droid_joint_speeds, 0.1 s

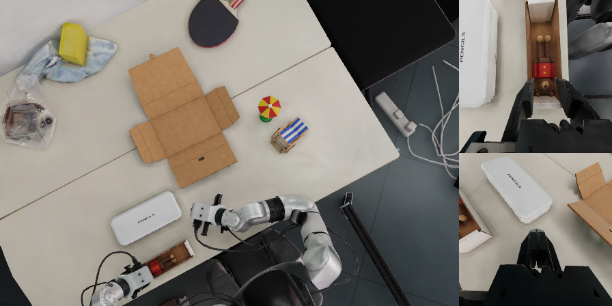R joints -54 -22 48 -13 70 52 -37, 285 76 52, 53 57 -63, 73 -68 0, 0. L joints -55 90 -87 33 -47 -44 -65, 198 282 41, -1 -55 -84, -100 2 -1, 34. Camera 223 -8 1354, 12 -7 -99, -50 -87 0

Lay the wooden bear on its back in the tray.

[0.00, 0.00, 0.00, 0.00, 0.00, 0.00, 0.00, 1.00, -0.24, 0.34, 0.06, -0.35, -0.06, 0.22, -0.26, 0.53]
